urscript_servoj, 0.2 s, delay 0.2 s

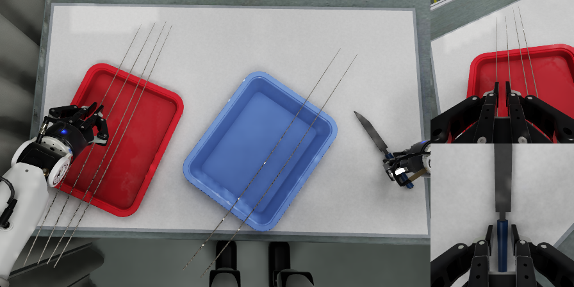R joints -55 -41 97 -73 13 3 44, 380 -303 20, 9 5 -99, 54 -84 0, 27. L joints -31 51 -53 -67 -40 -10 -17, 477 389 90, 68 -18 -71, -41 -90 -16, 13. Camera 290 113 837, 15 1 -99, 2 -100 -1
servoj([-0.9536, -0.7224, 1.6870, -1.2736, 0.2260, 0.0460, 0.7689]) # right
rq_move(176) # right
servoj([-0.5416, 0.8958, -0.9275, -1.1729, -0.6947, -0.1789, -0.2951]) # left
rq_move(217) # left

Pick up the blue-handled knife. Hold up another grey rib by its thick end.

servoj([-0.9534, -0.7227, 1.6866, -1.2741, 0.2268, 0.0466, 0.7689]) # right
rq_move(173) # right
servoj([-0.4809, 1.0171, -0.9117, -1.4713, -0.6230, -0.0565, -0.4655]) # left
rq_move(215) # left
